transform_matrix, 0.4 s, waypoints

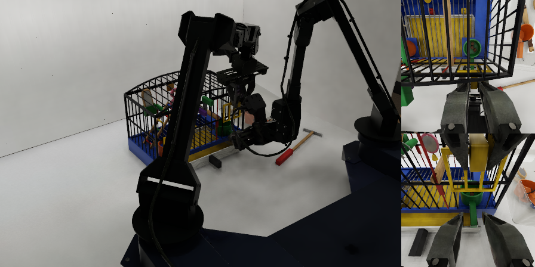R 331 -120 54, 90 2 -44, 2 -100 0, 33. L 330 -119 164, 13 1 -99, 4 -100 0, 12. Camera -485 553 668, 72 -48 -50, -56 -83 0
right matrix: 0.440 0.022 0.898 0.331 0.012 -1.000 0.018 -0.120 0.898 0.003 -0.440 0.054; gripper: 0.033
left matrix: 0.990 0.044 0.133 0.330 0.044 -0.999 0.008 -0.119 0.133 -0.002 -0.991 0.164; gripper: 0.012

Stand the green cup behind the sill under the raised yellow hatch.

right matrix: 0.443 0.024 0.896 0.312 0.017 -1.000 0.018 -0.121 0.896 0.007 -0.444 0.062; gripper: 0.034
left matrix: 0.992 0.042 0.116 0.328 0.039 -0.999 0.029 -0.115 0.117 -0.024 -0.993 0.141; gripper: 0.000
